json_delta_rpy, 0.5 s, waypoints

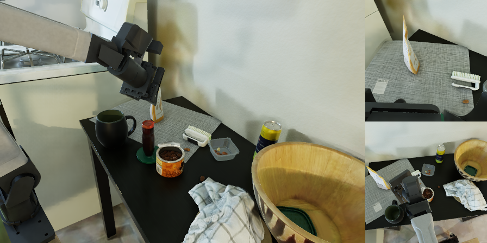R 377 50 184, 73 33 -60, 38 -92 -4, 57. Camera 1 -464 503, 62 59 -52, 71 -70 6

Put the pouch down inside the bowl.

{"arm": {"position": {"x": 58.4, "y": 58.7, "z": 10.7}, "rotation": {"roll": 10.1, "pitch": -26.3, "yaw": 7.4}, "grip": 0.77}}
